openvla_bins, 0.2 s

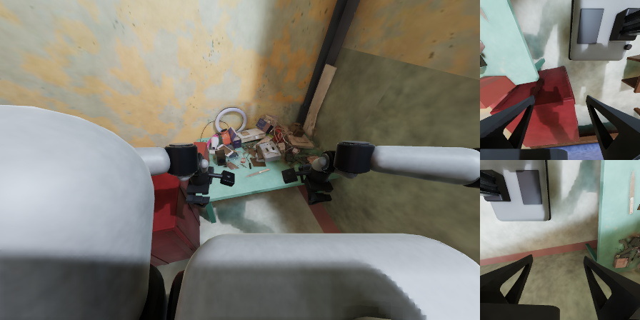R 247 115 522, 1 70 71, 3 -71 70, 89. L -128 122 515, -2 71 71, 1 71 -71, 89. Base. Camera 762, 1 -70 -72

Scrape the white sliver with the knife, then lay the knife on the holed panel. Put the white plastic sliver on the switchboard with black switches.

128 128 128 128 128 128 252 128 128 128 128 128 128 254 129 128 128
